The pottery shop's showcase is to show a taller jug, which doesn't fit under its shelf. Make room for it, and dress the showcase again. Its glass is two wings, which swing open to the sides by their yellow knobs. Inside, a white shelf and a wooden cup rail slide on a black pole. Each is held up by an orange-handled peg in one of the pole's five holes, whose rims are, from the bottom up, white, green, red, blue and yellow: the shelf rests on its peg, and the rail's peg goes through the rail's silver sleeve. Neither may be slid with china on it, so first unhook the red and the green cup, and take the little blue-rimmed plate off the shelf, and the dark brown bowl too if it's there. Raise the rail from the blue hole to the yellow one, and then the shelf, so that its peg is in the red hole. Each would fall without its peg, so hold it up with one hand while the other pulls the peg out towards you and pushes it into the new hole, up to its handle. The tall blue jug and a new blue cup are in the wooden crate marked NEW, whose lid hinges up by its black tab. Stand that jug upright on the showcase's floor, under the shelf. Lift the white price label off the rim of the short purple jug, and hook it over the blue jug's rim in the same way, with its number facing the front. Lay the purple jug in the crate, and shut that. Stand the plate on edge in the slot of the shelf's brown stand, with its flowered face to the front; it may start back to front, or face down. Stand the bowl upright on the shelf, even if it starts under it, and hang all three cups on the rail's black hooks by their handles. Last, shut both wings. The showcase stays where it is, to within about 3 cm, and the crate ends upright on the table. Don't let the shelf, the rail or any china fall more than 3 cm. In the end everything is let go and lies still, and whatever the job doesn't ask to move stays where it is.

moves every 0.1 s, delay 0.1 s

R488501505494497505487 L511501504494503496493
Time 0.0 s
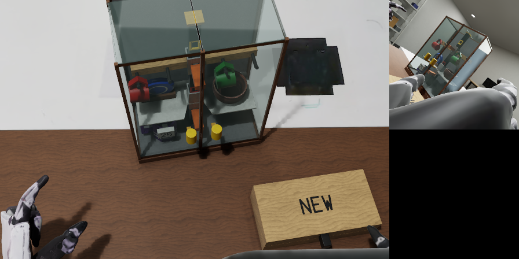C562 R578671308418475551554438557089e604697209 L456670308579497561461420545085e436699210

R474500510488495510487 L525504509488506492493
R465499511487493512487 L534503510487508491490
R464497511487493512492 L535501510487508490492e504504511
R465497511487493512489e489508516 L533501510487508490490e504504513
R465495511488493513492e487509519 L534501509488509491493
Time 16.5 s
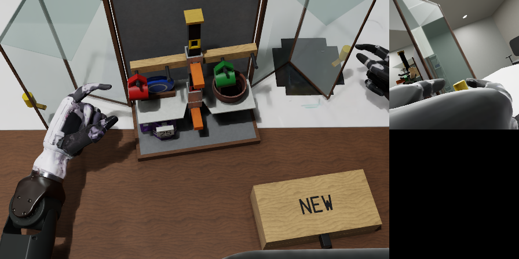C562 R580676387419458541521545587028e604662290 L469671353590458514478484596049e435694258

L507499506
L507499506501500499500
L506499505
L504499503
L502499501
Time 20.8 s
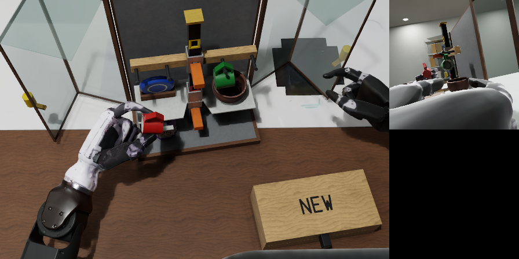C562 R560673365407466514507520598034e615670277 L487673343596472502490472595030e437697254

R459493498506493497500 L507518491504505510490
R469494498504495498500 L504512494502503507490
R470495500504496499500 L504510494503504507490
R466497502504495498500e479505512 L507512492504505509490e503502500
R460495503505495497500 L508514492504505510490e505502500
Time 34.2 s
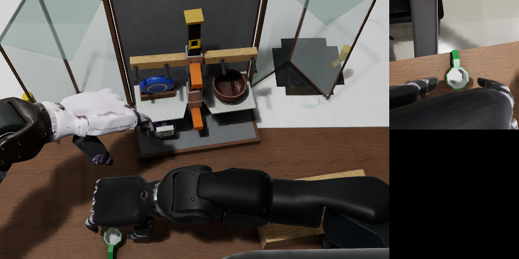C562 R473701306482594471403487519052e565658301 L479672333520596480581495558068e410652279

R533492505503509502500 L517500500509503507500
R536493504503510503500 L517502502509501508500
R537494502503510503500 L520501501509502508500
R540495505503511503500 L521502501510503508500
R540494503502510504500 L521502502510503509500
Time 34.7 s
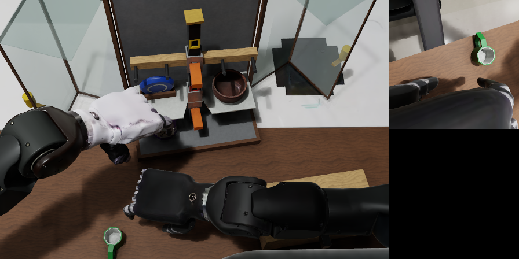C562 R488697308473594480408481534052e582660299 L486673335505600497583497556068e414652284

R539494503502510503500e537519479 L521503502509503509500
R539494504502510503500e536523475 L523502503510503508500
R538494502500511505500 L523502503510503508500
R539496502500510504500 L523503502509503508500
R540495503500509504500 L523503503509503508500
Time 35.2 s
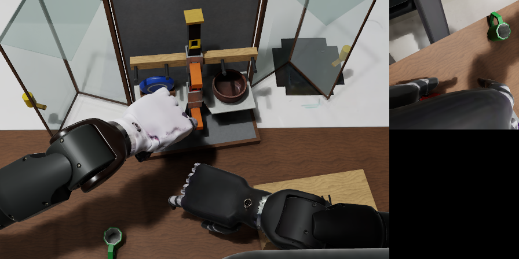C562 R505693310464593488416474547052e599666290 L494675337489598514584502554068e423653290

R540493504500509504500e532516469 L524504504510503509500
R539492505500509504500e528519466 L523504504509503508500
R538495503498509505500 L524504504509503508500e527509511
R540496503498508505500 L523504506510503509500e528511510
R539493504499507504500 L524506504509503508500
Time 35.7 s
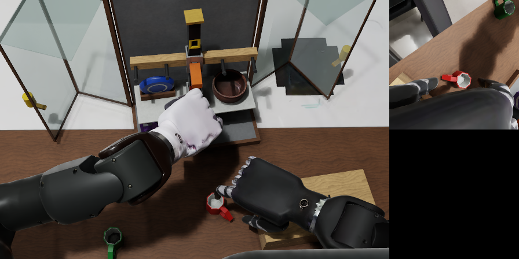C562 R523689312455589493425467558052e614670278 L504676341475591533585505552068e433654296

R539494505500506503500e527500470 L522507506509503508500
R539494506500505503500e526499469 L522506508509502508500
R538496505499505504500 L521505509509502508500
R540497507500505503500 L521505510509502509500
R542498508501504502500 L520504512510502509500
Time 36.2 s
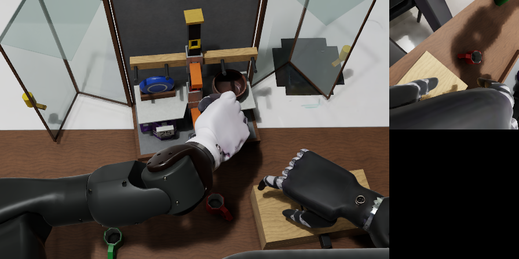C562 R539685314449586496431462562052e626667266 L512679347463580548586509551068e445656300

R541499508501503501500 L519504511509502509500e525508503
R527501505 L520504514510502510500e527507503
R512501503 L520504516510501509500
R503500500 L517505514508501508500
L514501513507501507500
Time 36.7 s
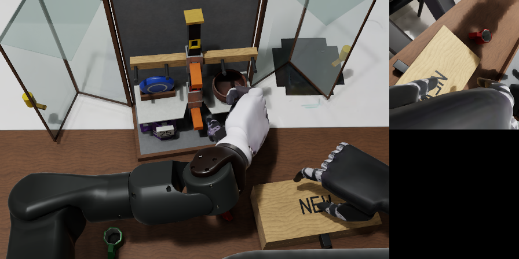C562 R550685317449586498433462564052e633662259 L520681355452563561584515552068e455658302

L511500512506500506500
L509499510505500504500
L508499507503501503500
L506499506503501503500
L506499506503500503500
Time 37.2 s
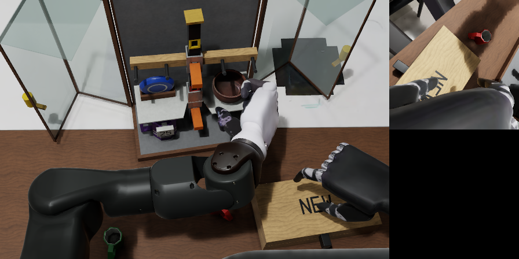C562 R550685317448586498434461564052e633662259 L522681360447555565583517553068e461657304

L507499506503500503500
L507499506504501503500
L505499504503501502500
L503500501
L503499500
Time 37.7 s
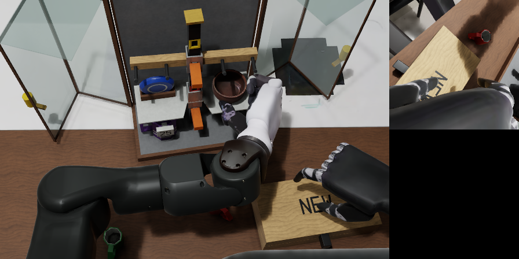C562 R550685317448586498434461564052e633662259 L524681362445550567583519553068e463656304

L503499500
L503499500
L502499500
hold
hold
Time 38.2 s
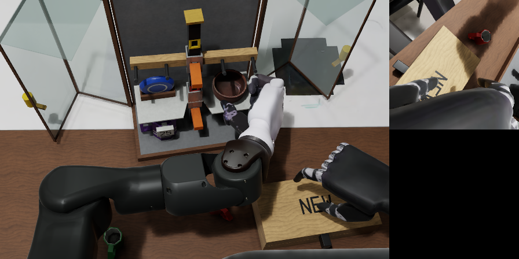C562 R550685317448586498434461564052e633662259 L524681362446550567583519553068e462656304

hold
L491495489499500494500
L482490478499501488500
L477490477499501487500
L468493483499500488500
L464493485499500488500e458520481
L460493486499500488500e455522476
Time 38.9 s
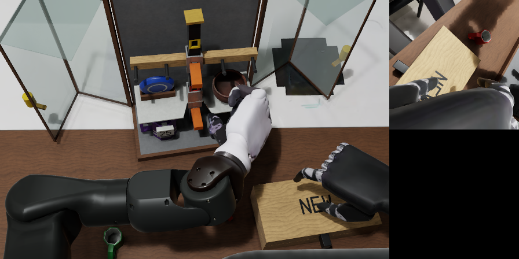C562 R550685317448586498434461564052e633662259 L516675353458559569587502550068e449659300

L473499490499500492500
L472500492500500494500
L468496490501501493500
L459495490502501491500
L469498494501500494500e471513476
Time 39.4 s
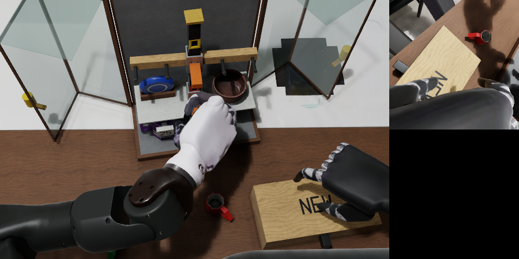C562 R550685317448586498434461564052e633662259 L502672348470562573588489546068e433665290

L469501492501500496500e473514472
L468501489503502495500
L459501488503501495500
L469502493502499497500
L470501491503500499500e477506471
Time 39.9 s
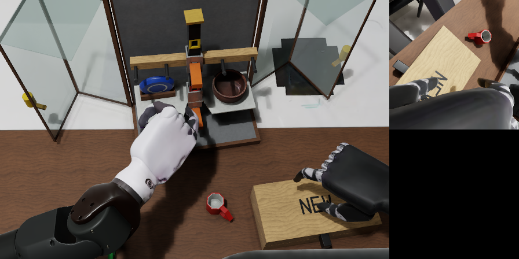C562 R550685317448586498434461564052e633662259 L488672344476560576588481544068e418668276

L468500486505502500500e474506464
L459502484506500501500
L471504489503499501500
L472504489503498505500
L472500488505499507500
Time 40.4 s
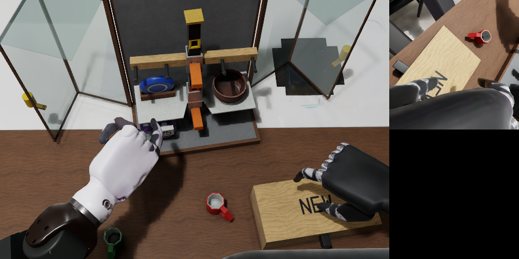C562 R550685317448586498434461564052e633662259 L476672338477552582590479539068e407668263

L470501487505499508500e482494471
L475501490504499507500e486497475
L480502492502498506500
L483501494501498506500
L486500495501498506500
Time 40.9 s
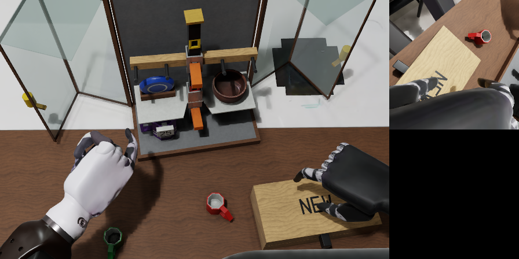C562 R550685317448586498434461564052e633662259 L466672334470544585591487539068e401665254

L488499496501499505500
L490499497501499504500
L490499497501499504500
L491499497501499504500
L491500497501499504500
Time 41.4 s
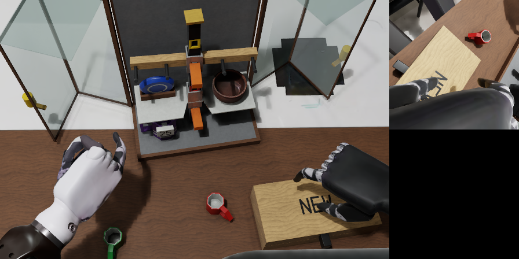C562 R550685317448586498434461564052e633662259 L461672333465540585591493540068e399662252

L494500497
L497500498
L499499498
L499499499
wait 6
R494493513497504504500
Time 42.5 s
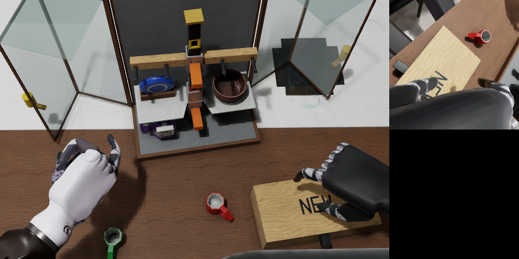C562 R550685317448586498434461564052e632663260 L460672332464539585591495541068e398661251

R489487525493509508500
R489487523494508506500
R488487524494508505507
R487486529491511505507
R489488523494508504500
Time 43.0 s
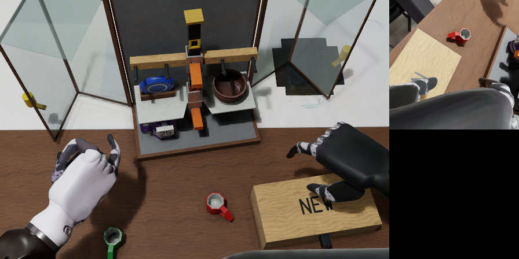C562 R546680328439579496450466579056e626665268 L460672332464539585591495541068e398661251

R486487522495508505506
R486489527491512505506e471510525
R482489532489513506507e463513529
R478487532490513508506
R479491532491513509507
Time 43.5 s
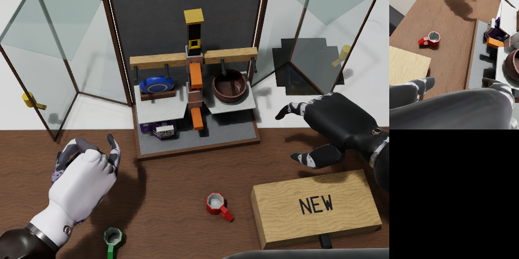C562 R540675342432573498471475592062e611670279 L460672332464539585591495541068e398661251

R478494532491513510506
R476501531489512513507e435525515
R475504527489509513506
R482504520492505509500
R488503517495503507500
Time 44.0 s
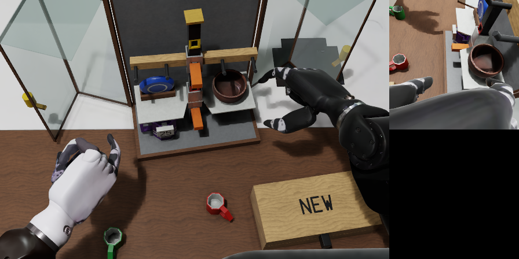C562 R530675357421561501491487599068e588679285 L460672332464539585591495541068e398661251

R492504516497502506500e474504504
R494505514497501505500e473505503
R491505510496500506500
R492505508497500504500
R495502508498501503500
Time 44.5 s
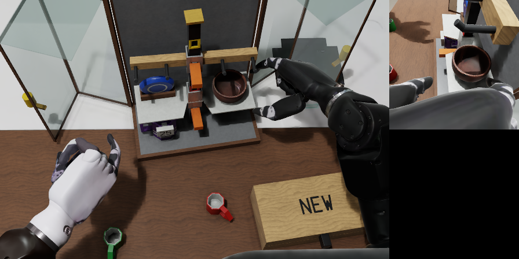C562 R529678364416555500495492600068e579679287 L460672332464539585591495541068e398661251

R496501507e482501502
R495501506499500502500e480501502
R492502505498500504500
R494502504498500503500
R498500503
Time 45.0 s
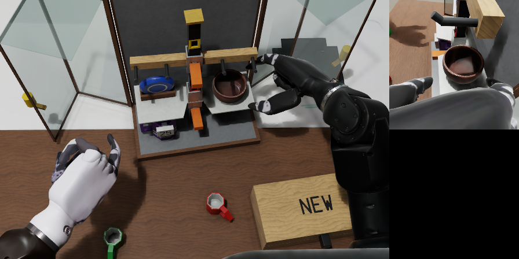C562 R527679367414552500497494600068e574679288 L460672332464539585591495541068e398661251

R499499502
R499498501
R498498500
R498498500
R499499500
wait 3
R493501501
R487502502
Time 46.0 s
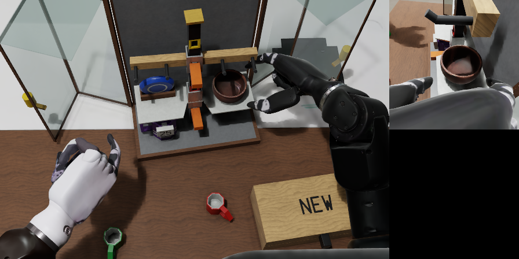C562 R527679367414551500497494600068e573679288 L460672332464539585591495541068e398661251

R485503502
R491503501
R494503501e484501499
R494503502e482501499
R488502500
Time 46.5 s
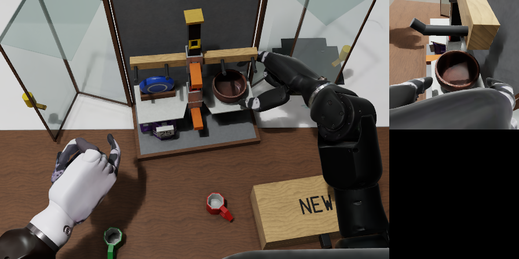C562 R522680368414551501498493600068e568679288 L460672332464539585591495541068e398661251

R490503500
R493503501
R494503501
R496502501e491500499
Re492500499
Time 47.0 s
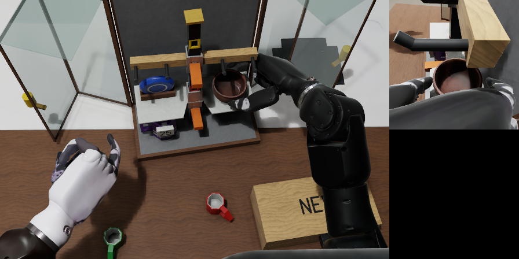C562 R519681369414551501497494600068e564679288 L460672332464539585591495541069e398661251

R499500499500500500470
R499501498499499500470
R500502499499499500484
R501502499499500499484
R501501499500500499484
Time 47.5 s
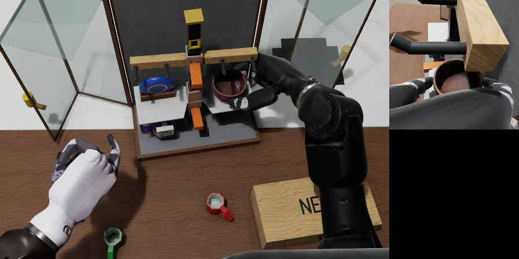C562 R518681369414551500497494600062e562679288 L460672332464539585591495541069e398661251

hold
hold
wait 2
R501495492
R502489484
R503489475
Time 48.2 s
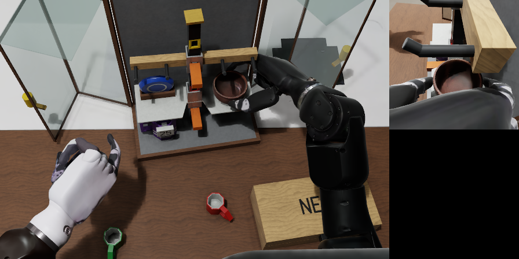C562 R519679366414551500496495600062e563681287 L460672332464539585591495541069e398661251

R503494469
R495503467501496501490
R486510467501491501490e493517481
R484510473500491500490e493513485
R480511476500490501490
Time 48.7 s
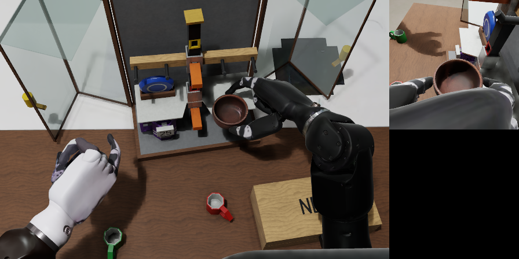C562 R517680351415552493488494599062e562687280 L460672332464539585591495541069e398661251

R477513476500488501490
R474515475500487501490
R483511484500492501490
R482511485500492500490e507504495
R477514482500489500490e509504496
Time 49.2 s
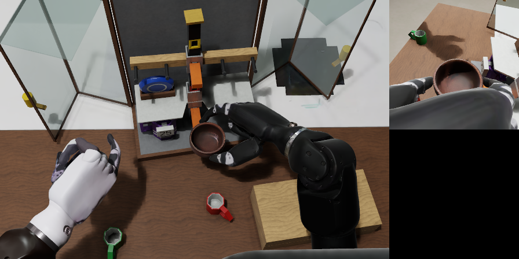C562 R507685341417551478471493595063e560691275 L460672332464539585591495541069e398661251

R475518479500487500490
R486513488500493500490
R484513489500493500490
R477515486500490501490e506500501
R473518483500488501490e506498503
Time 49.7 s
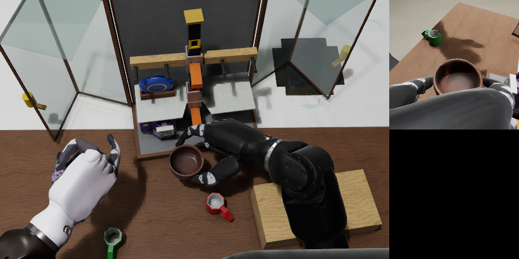C562 R496692332421550463454493589063e562692274 L460672332464539585591495541069e398661251

R485515490500492499490
R489513497500494499490
R487513500501494500490
R486512499500494501490
R488510499500495501490
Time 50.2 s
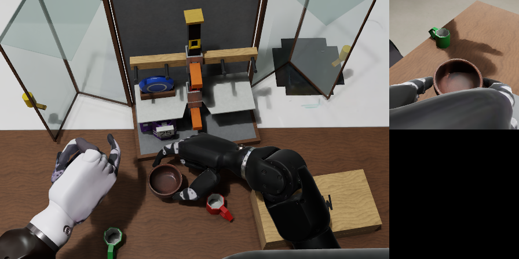C562 R490701329428552453443495582063e562691276 L460672332464539585591495541069e398661251

R489507500500496501490e503494508
R492502500e505495508
R498503501
R501504503
R500506502
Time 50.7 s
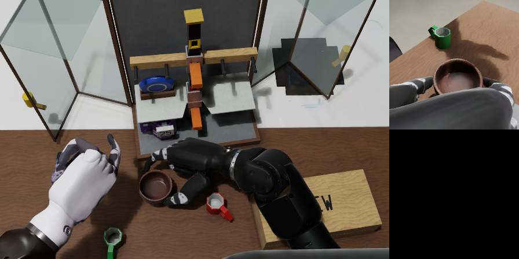C562 R486704328430551450440495580063e562689277 L460672332464539585591495541069e398661251

R499506501
R499507501e507498503
R499505501e508498503
R502504501
R501501502
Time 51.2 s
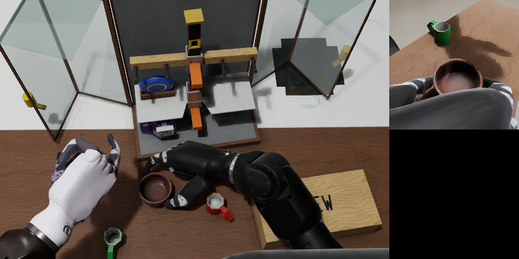C562 R486707327430550450439494579063e564689278 L460672332464539585591495541069e398661251

R501500502500500500527
R501500502500500500527
R501501501500501500515
R500499500501500501505
hold
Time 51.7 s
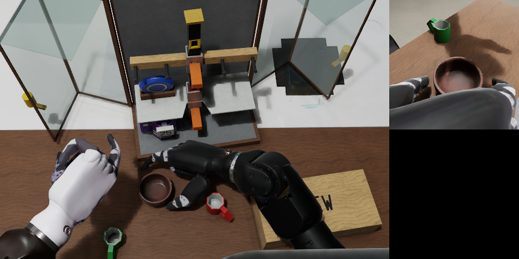C562 R486707328430551450439494579079e564689278 L460672332464539585591495541069e398661251

hold
hold
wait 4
R505490498 L510503510504503506500
R511479496 L521506520507506511500
R509484497 L519506517504505507500
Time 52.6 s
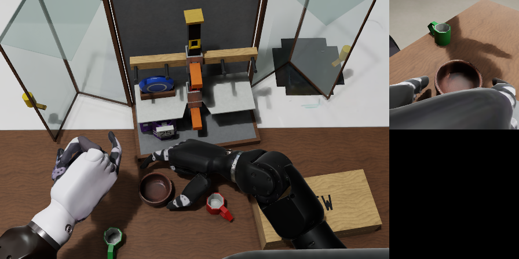C562 R488703327430550450439493579079e566689278 L462672336464530588593501538069e399662253

R518487500 L519504517504505506500
R529487500499499499500 L521504520507506509500
R530488503 L520506519505505508500
R532490504 L520506518504505508500
R534490503 L521504519506506509500
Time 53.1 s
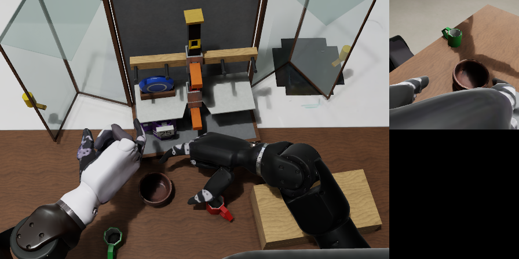C562 R498696327430550449438493578079e574688279 L470674344468518593595511530069e405665262

R535491503500500499500e531492503 L521505519506505508500
R538492504e534490503 L521505520505505508500
R539492505 L522506520505506509500
R536490505 L521505519506506509500
R535488504 L521505519506506509500
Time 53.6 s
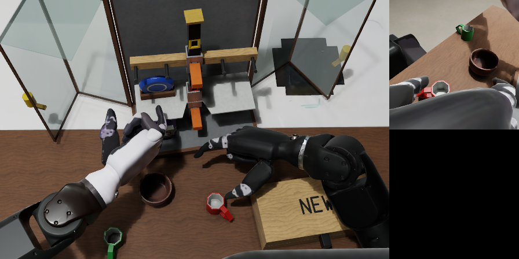C562 R515692328430550449438494578079e588685279 L479676353475504597595523523069e412666271

R536487503e532486501 L522505520506505509500
R534488503e533484501 L521503519505505508500
R524494504 L515501512503504505500
R517495503 L507499505
R515493501 L503500501
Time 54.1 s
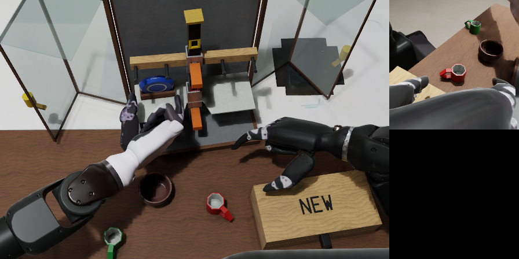C562 R529687330430551449439494579079e600680279 L485678360481495598593532519069e417666278

R515493500500501500500e517490499 L503501500
R515494501e518490499 L503501500
R513497501 L503501500
R509497501 L502500500
R507496501
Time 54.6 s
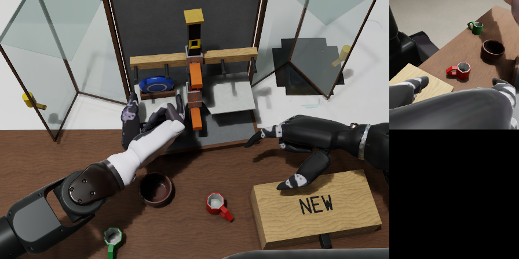C562 R534685329430550449439494579079e605677279 L486678360482495598593532519069e417666278

R507496500500501500500
R508496500 Le499495503
R507496500e510492500 Le499494504
R505499500e508493500
R503501501 L498500501
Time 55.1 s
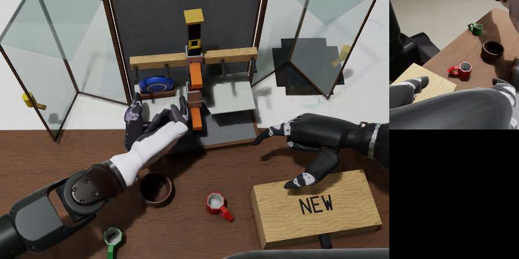C562 R537684329429550450440494579079e607676278 L488678360483494598593533518069e418665279

L498500501
hold
hold
hold
hold
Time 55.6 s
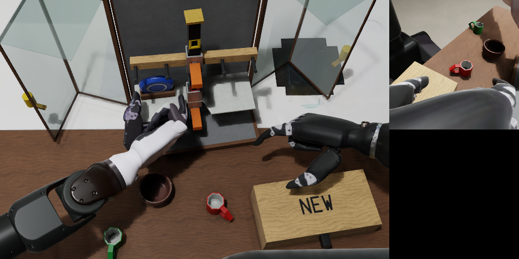C562 R537683329429550450439494579079e608675278 L487678360483494598593533518069e417665279

hold
L500501502
L500502505
L501503507
L502503507499501499500
L504503507
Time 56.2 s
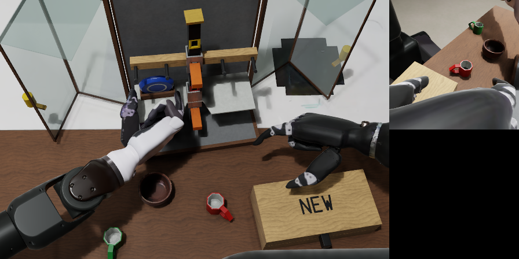C562 R537683330429550450439494579079e608675278 L485679363482495598593533519069e418664280

L504502507
L504501507499502500500
L504501506
L503500507
L504502507
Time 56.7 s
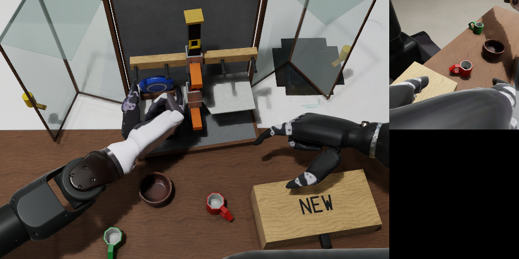C562 R537683330429550450439494579079e608675278 L486680366483496598593533518069e420664282

L504502507
L504502507499501499500
L503501504
L502501501
L503501500500501500473
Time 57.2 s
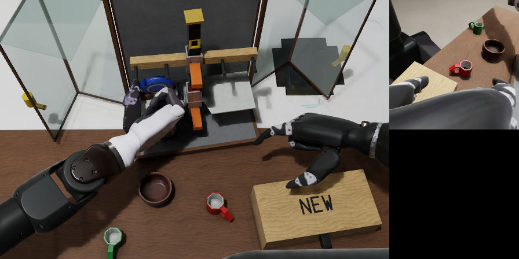C562 R537683330429550450439494579079e608675278 L486681369484496599593533517069e421664283

L503501500500501500473
L502501500500500500488
L501501500500500500488
L502500499500501500488
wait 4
R500486494502498505500 L501496500
R500473487503495511500 L501491500
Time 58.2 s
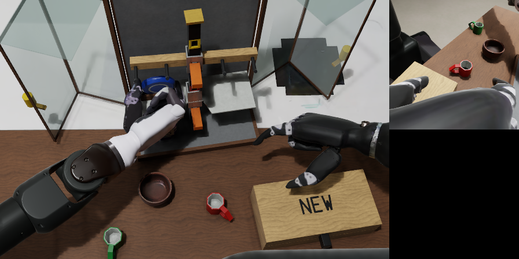C562 R537682329429549449439493579080e608675278 L486681369484496599593532516061e421664283

R502479490503497509500 L500493500
R504481490502497509500 L499490500
R502474486503495512500 L498488501
R502481490503497508500 L499489501
R503481490502497509500 L497492500
